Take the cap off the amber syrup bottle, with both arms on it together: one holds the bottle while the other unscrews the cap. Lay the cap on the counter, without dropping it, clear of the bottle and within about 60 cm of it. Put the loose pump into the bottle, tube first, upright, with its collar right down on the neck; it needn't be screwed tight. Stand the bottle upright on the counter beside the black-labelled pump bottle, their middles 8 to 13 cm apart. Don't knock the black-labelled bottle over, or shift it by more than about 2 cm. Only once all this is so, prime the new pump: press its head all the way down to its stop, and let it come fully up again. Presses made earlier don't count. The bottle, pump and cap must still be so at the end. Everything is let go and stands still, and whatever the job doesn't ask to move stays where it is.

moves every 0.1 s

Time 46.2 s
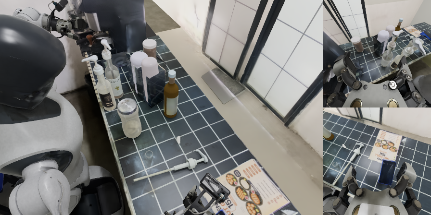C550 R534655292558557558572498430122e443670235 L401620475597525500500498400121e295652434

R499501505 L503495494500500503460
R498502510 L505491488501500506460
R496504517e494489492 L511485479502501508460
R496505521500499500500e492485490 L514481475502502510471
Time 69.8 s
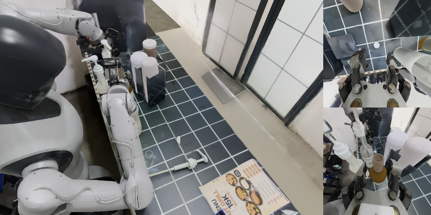C550 R447647426487527595599500513061e472676304 L428674491542590510524500403054e336591449

R503494480
R505492473499501500500
R511491471496503502500
R516491471494505504500
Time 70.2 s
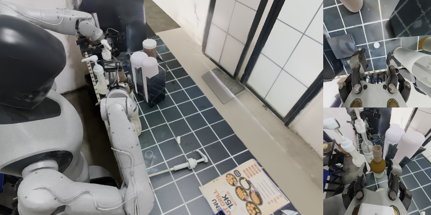C550 R450645416488531594599503511061e473675297 L428674491542590510524500403054e336591449

R522491473492507506500
R525493474490509507500
R527496476490510508500
R527498476491510508500
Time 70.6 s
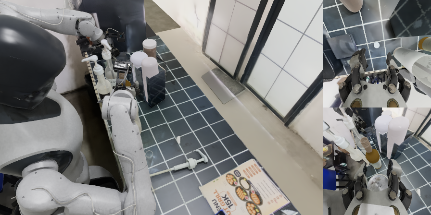C550 R459644405495544590599515498061e475670292 L428674491542590510524500403054e336591449

R528502477492511509500
R528504477493512510500
R528508478493512511500e503484474
R528509479493511511500e502482472
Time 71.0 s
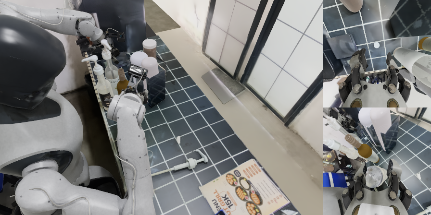C550 R470647397500553585593530481061e476666285 L428674491542590510524500403054e336591449

R530512478493512510500
R528514479493512512500
R526516480494511513500
R527516481494511513500e498490479
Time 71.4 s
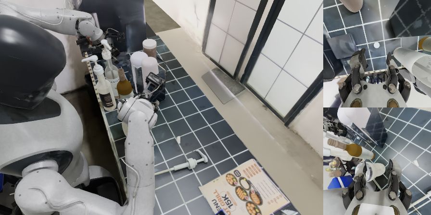C550 R480653389503562579583543463061e476663278 L428674491542590510524500403054e336591449

R526518481493511514500e498487479
R529518480493511513500
R526519481493510513500
R525520481492509513500
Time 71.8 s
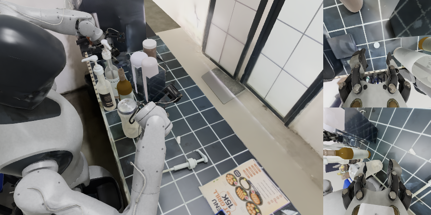C550 R491661381501570571567552447061e475659272 L428674491542590510524500403054e336591449

R524520481491508513500e500483490
R524518481491508512500e501478490
R527517479490508510500
R525517479489507510500
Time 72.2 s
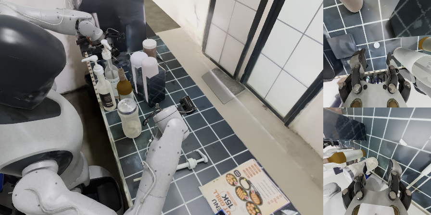C550 R500669373495579561552554434061e476653270 L428674491542590510524500403054e336591449

R524518480489506509500
R522517481489505508500e503479503
R522517480488504507500e503475504
R523516477487504505500
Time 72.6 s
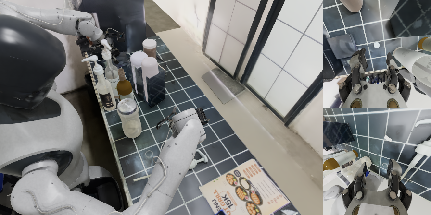C550 R509677364489587547541548422061e476646272 L428674491542590510524500403054e336591449

R522515478488503505500
R521515477487503504500
R523515476486503503500
R522515476486503502500
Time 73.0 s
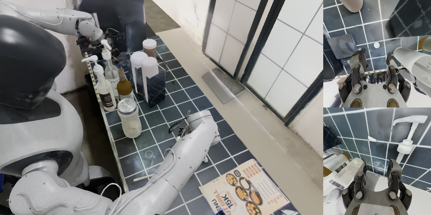C550 R517684355484593532535536413061e477634276 L428674491542590510524500403054e336591449

R522514476486503501500
R519512479488501500500
R514508484491501499500
R510506488493501500500
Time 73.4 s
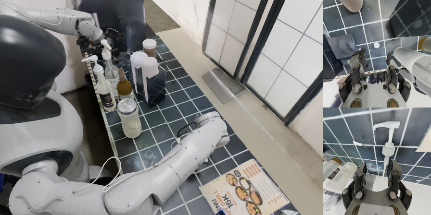C550 R524689347483597519532524408061e476626284 L428674491542590510524500403054e336591449

R509506490493500500500e498487518
R509505490493500499500
R507503492495501499500
R505503494497501500500
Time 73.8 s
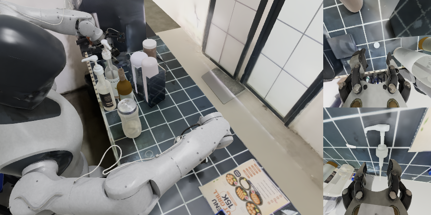C550 R527691344483598512531517407061e476623289 L428674491542590510524500403054e336591449

R503502496497500500500
R503502496497500500500
R504502496497500500500
R505502495497500500500
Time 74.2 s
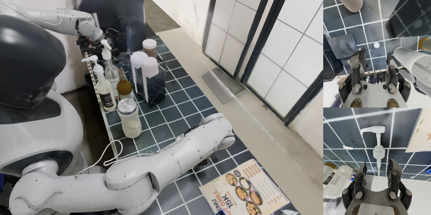C550 R528693342482598509531514406061e475622292 L428674491542590510524500403054e336591449

R503501496497500500500
R502500498
hold
hold
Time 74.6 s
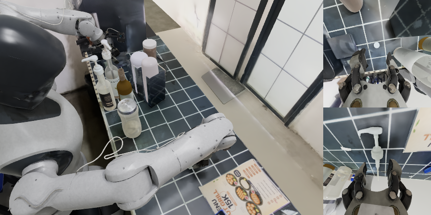C550 R529693341483598507531512406061e475621295 L428674491542590510524500403054e336591449

hold
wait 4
R498503500
R496507501
R493515501
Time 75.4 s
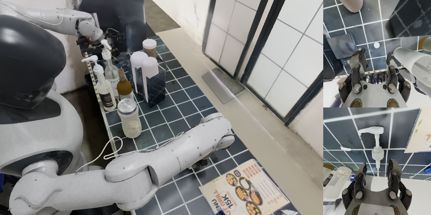C550 R528695342483598507531512406061e475621294 L428674491542590510524500403054e336591449

R492520501500499500500
R491524501
R492526500e501502499
R493524500e501502501
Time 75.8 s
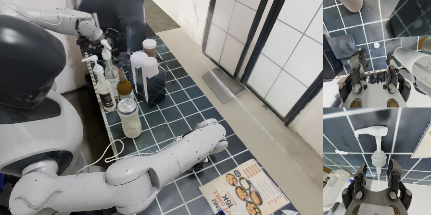C550 R526703342483598507532513406061e475621293 L428674491542590510524500403054e336591449

R495520498
R497513501
R497511500
R498506500
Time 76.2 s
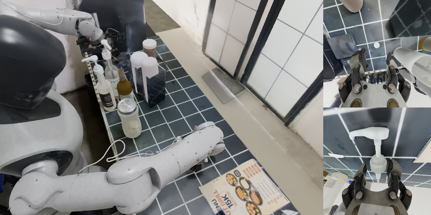C550 R525708342483598507533512406061e476622293 L428674491542590510524500403054e336591449

R498503499
R499502499500501500460
R500502499500501500460
R500501499500500500460
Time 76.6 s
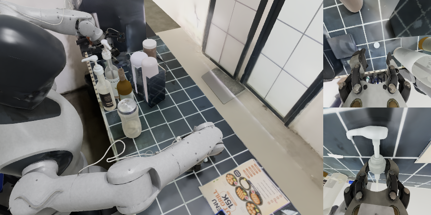C550 R524708343483598507532512406048e476623293 L428674491542590510524500403054e336591449

R500501499500500500460
R500501499500500500460
R500501500500500500460
R501494500
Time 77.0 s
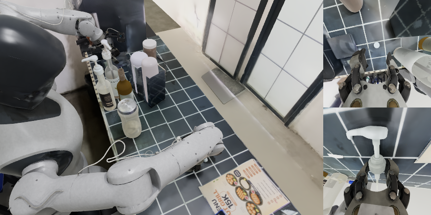C550 R524708342483598507532512406048e476622293 L428674491542590510524500403054e336591449

R502489499
R505478499
R507469498
R507473500
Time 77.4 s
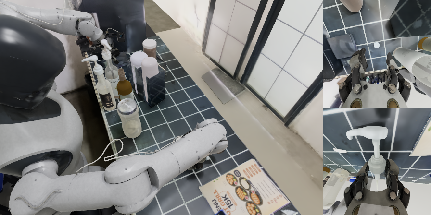C550 R526700341482598507532512406048e475620293 L428674491542590510524500403054e336591449

R506480500e496490508
R503490500e497493507
R502495500
hold
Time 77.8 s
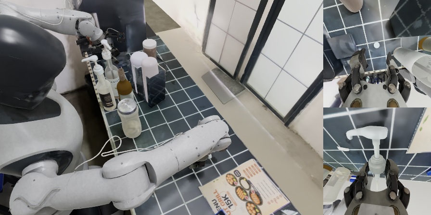C550 R527696341483598507532512406048e474617294 L428674491542590510524500403054e336591449

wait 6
R497493503502499499490
R493486506504497498490
R487472512509494496490
R481461517513492495490
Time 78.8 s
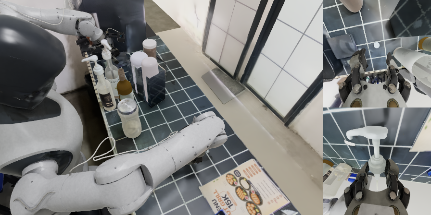C550 R523689345486598514538518409048e471612289 L428674491542590510524500403054e336591449

R478454520515490494490
R477452521515490493490
R476452522515490493490
R476452523515489492490
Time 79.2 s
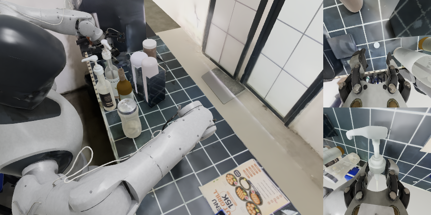C550 R513671354492594532553531421048e465604277 L428674491542590510524500403054e336591449

R476453523515489492490
R475452524515489492490
R475452524515490492490
R474453524514490492490
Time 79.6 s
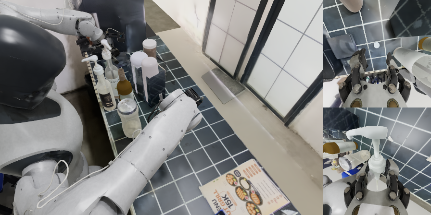C550 R503652364496586550568539438047e459601269 L428674491542590510524500403054e336591449

R474453524514489492490
R474453525515489492490e497503488
R475454524515489493490e500505490
R475454524515489493490
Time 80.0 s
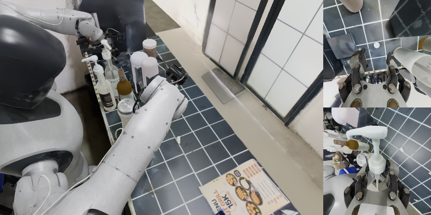C550 R492633374495575566581542459047e457601266 L428674491542590510524500403054e336591449

R475456525514489493490
R474456525514489492490
R474456525514490492490
R473457525514489493490e505503505
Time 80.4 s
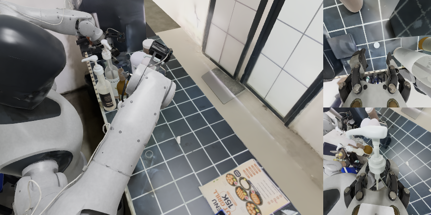C550 R482615384491560579590539480047e457600266 L428674491542590510524500403054e336591449

R473458526514489493490e508504508
R475459526515489493490
R476462526514489493490
R476463527514490493490
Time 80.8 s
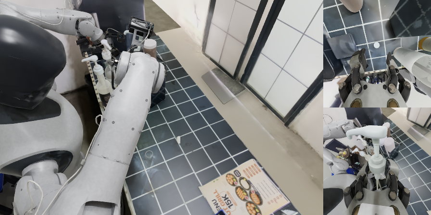C550 R471598395483544588595532503047e459600270 L428674491542590510524500403054e336591449

R476465527514490493490
R476466527514490493490
R477468528514490493490e510503522
R477469528514490493490e511504525
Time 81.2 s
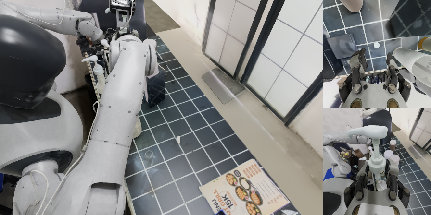C550 R461584405474527593596518522047e460599277 L428674491542590510524500403054e336591449

R477471529514489494490
R478472529514490494490
R480476529514491494490
R481478528513491494490
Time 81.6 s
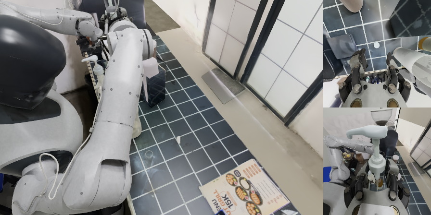C550 R452572416462511592593503538047e462599288 L428674491542590510524500403054e336591449

R486485521509493496490
R491490515506496498490e504505519
R496495507503498499490e504505510
R499498502
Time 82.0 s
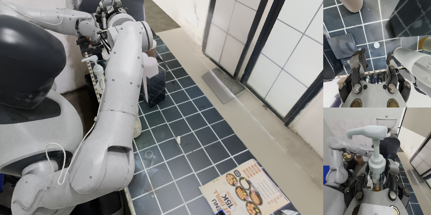C550 R448568421457505590590497543047e463600295 L428674491542590510524500403054e336591449

hold
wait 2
R500500502
R499501503
R496502507
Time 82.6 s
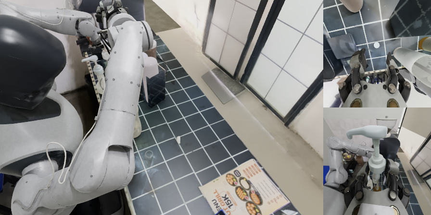C550 R448568422457505590590497543047e463600295 L428674491542590510524500403054e336591449

R494502510
R494507511
R495511510
R497521506
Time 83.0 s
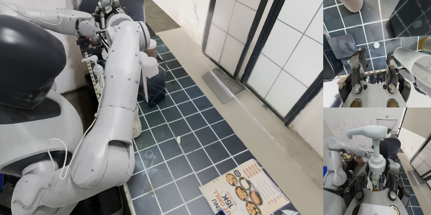C550 R446571426457504590590496543047e463600297 L428674491542590510524500403054e336591449

R499528503
R502533501
R503534500
R502537499e514520492
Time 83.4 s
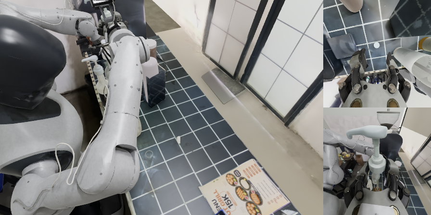C550 R445584427457505590590496543047e466604294 L428674491542590510524500403054e336591449

R502538499e515523493
R501536499
R501536499
R502538499
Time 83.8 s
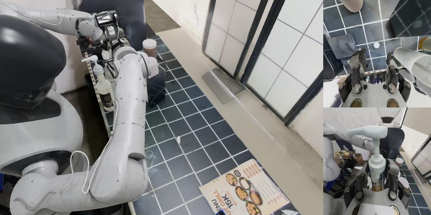C550 R445598427457505590590496543047e471612292 L428674491542590510524500403054e336591449

R502539499
R502538499
R502538500e511524497
R502538500e511527498
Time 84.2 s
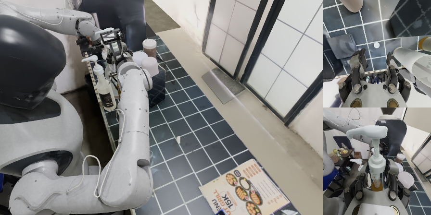C550 R446613427457505590590496543047e474619291 L428674491542590510524500403054e336591449

R501537499
R501536499
R502538499
R502537499
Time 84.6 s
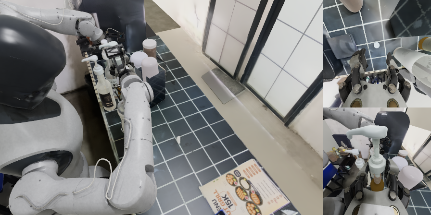C550 R446627427457505590590496543047e477626290 L428674491542590510524500403054e336591449

R501532500e505521499
R501524500e504519500
R501518499500501502490
R501515499
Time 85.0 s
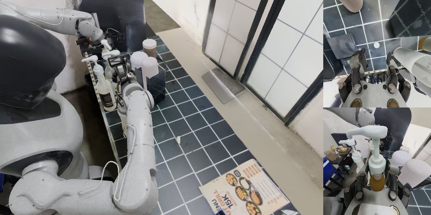C550 R446636427458504590590497543047e478632290 L428674491542590510524500403054e336591449

R500514499
R501512500
R501510500
R500508500
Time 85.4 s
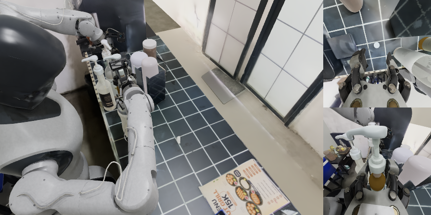C550 R446640427458504591591497542047e479634290 L428674491542590510524500403054e336591449

R500506500500504500490
R500507500500508500490
R499509499500508500490
R500506499500513500490
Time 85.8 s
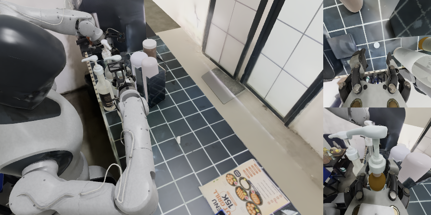C550 R447642427469503595595497531047e479635289 L428674491542590510524500403054e336591449

R501505499499518501490
R499505498499518501490
R499505498499517500490e501506505
R497504499499512500490e501507507
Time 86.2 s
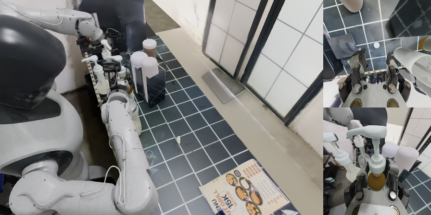C550 R448642427495503600600497505047e479635289 L428674491542590510524500403054e336591449

R495504499499507501490
R498503500499503500490
R498503500
R500503500
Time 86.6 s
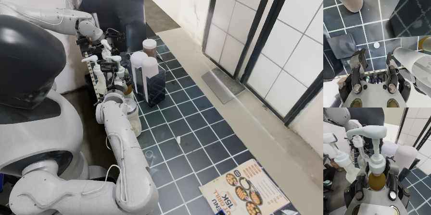C550 R448643427500503600600497500047e479636290 L428674491542590510524500403054e336591449

R499503500
R499503500
R500503500
R500502500
R500502500
R500502500499500500520
R500502500500500501520
R500502500500500501517
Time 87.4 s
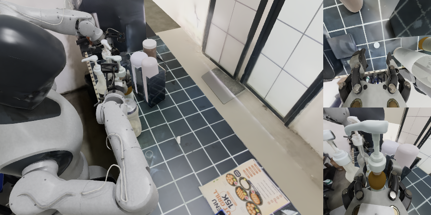C550 R448644427500505600600498500063e479636290 L428674491542590510524500403054e336591449

R499497500
R500497500
R500497500
R500498500
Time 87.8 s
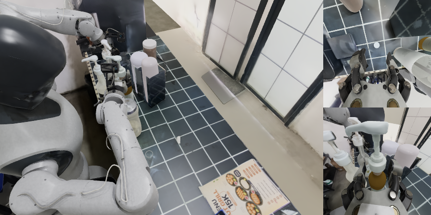C550 R448644427500505600600498501065e479636290 L428674491542590510524500403054e336591449

R500498495
R500498490
R501497480
R502496473
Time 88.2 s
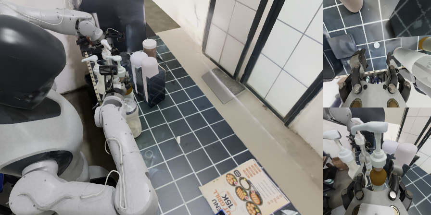C550 R447643422499504600600498501065e478636286 L428674491542590510524500403054e336591449

R501492474495501500500
R501488479491501500500
R500477487488500499500
R500475493484500500500
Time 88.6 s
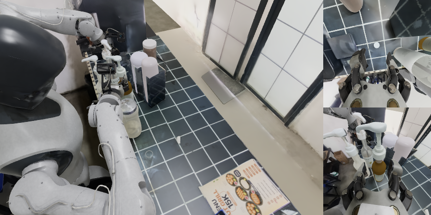C550 R447640414499522598600500501065e476629279 L428674491542590510524500403054e336591449

R500467497484501499460e493469508
R499465499484500498460e492468514
R499460502484500499460
R500456505483500499465
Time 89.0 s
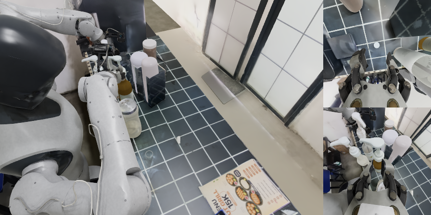C550 R447628413499547588600501501016e472615285 L428674491542590510524500403054e336591449

R499458512486500499477
R499463518488501499493
R499476525491500499500
R499483531494500499500e487486542
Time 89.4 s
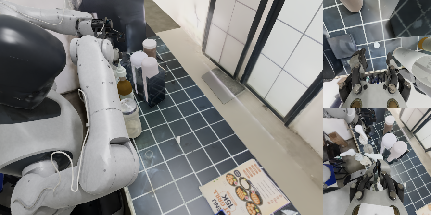C550 R447616420500561579600500501000e465603298 L428674491542590510524500403054e336591449

R500498528495500499500e492496536
R498505526497500500500
R499517515
R501523507
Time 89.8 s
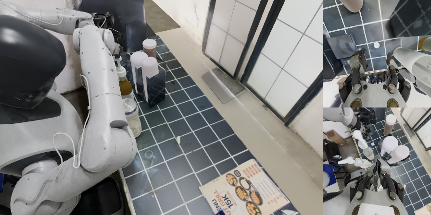C550 R446618429500563577600499501000e464603307 L428674491542590510524500403054e336591449

R501525500
R502526497
R502525496
R502524496
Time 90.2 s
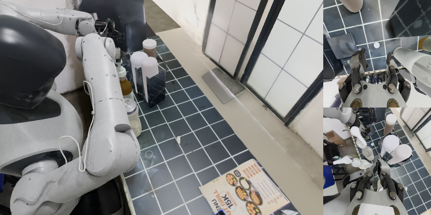C550 R446622429500562579600499501000e466605306 L428674491542590510524500403054e336591449

R502523496
R502523497497500500500
R503522496496500500500
R503522496496500501500
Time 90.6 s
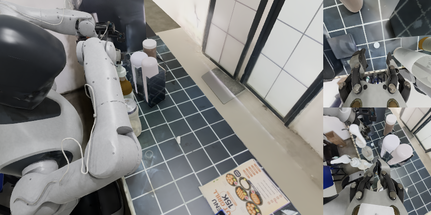C550 R446624429500560580600499501000e467606305 L428674491542590510524500403054e336591449

R502525496496501501500e506510501
R502528496495501501500
R501528495494500501500
R501528495493500501500
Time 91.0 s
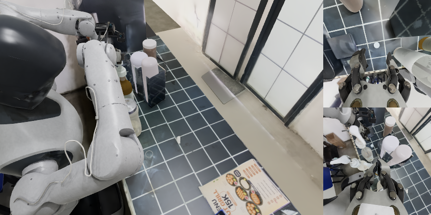C550 R446624429500558581600498501000e468608305 L428674491542590510524500403054e336591449

R501528495493500501500
R501528495493500501500
R501528495493500501500
R501528495493500501500
R501528496493500501500
R501528496493500501500
R501528495492500501500
R501522496492500502500
R501517497493500502500
R500504499493500501500
